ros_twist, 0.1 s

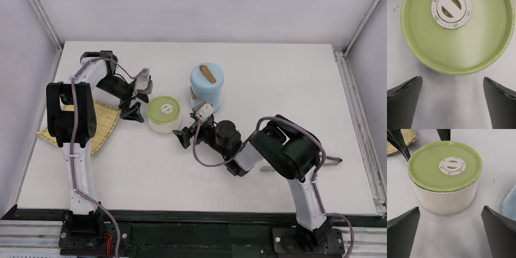R 354 60 66, 64 76 -8, 76 -65 0, 78. L 413 196 58, -7 -77 -63, -100 8 2, 78. Camera -175 13 945, 50 2 -87, 2 -100 0

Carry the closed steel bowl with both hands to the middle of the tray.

right_twist: {linear: {x: 0.000, y: 0.000, z: 0.000}, angular: {x: 0.00, y: 0.00, z: 0.00}}
right_gripper: {position: 0.079}
left_twist: {linear: {x: 0.000, y: 0.000, z: 0.000}, angular: {x: 0.00, y: 0.00, z: 0.00}}
left_gripper: {position: 0.078}
